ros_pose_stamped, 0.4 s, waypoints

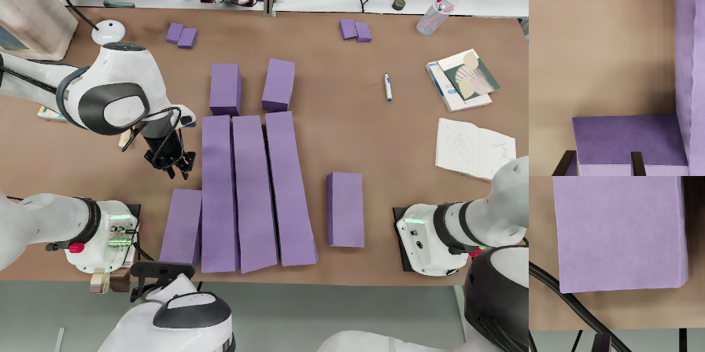R -167 271 94, 11 28 -95, -9 -95 -29, 0. L 144 279 94, -42 1 -91, -4 -100 0, 39. Camera -29 15 695, 28 -1 -96, 1 -100 1
right_pose: {position: {x: -0.1669, y: 0.2714, z: 0.0937}, orientation: {x: -0.987, y: 0.051, z: -0.046, w: 0.145}}
right_gripper: {position: 0.0000}
left_pose: {position: {x: 0.1437, y: 0.2787, z: 0.0943}, orientation: {x: -0.976, y: 0.021, z: 0.215, w: 0.002}}
left_gripper: {position: 0.0394}

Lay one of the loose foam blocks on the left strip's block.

right_pose: {position: {x: -0.1669, y: 0.2716, z: 0.0937}, orientation: {x: -0.987, y: 0.052, z: -0.046, w: 0.145}}
left_pose: {position: {x: 0.1456, y: 0.2754, z: 0.0926}, orientation: {x: -0.976, y: 0.019, z: 0.216, w: 0.003}}
left_gripper: {position: 0.0395}
